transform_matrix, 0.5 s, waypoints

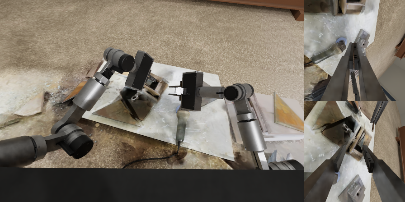R 620 -88 315, 56 55 -62, 76 -4 65, 31. L 680 -3 329, 40 -48 -79, 72 -37 59, 2. Base. Camera 148 -1 874, 59 1 -81, 1 -100 -1
right matrix: -0.329 0.761 0.559 0.620 0.836 -0.040 0.547 -0.088 0.438 0.648 -0.623 0.315; gripper: 0.031
left matrix: 0.567 0.722 0.396 0.680 0.799 -0.368 -0.475 -0.003 -0.198 0.586 -0.786 0.329; gripper: 0.002
base: 0.000 0.000 0.000

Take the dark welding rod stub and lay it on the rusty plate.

right matrix: -0.151 0.723 0.674 0.656 0.745 -0.364 0.558 -0.045 0.649 0.587 -0.484 0.337
left gripper: 0.000
base: 0.000 0.000 -0.001
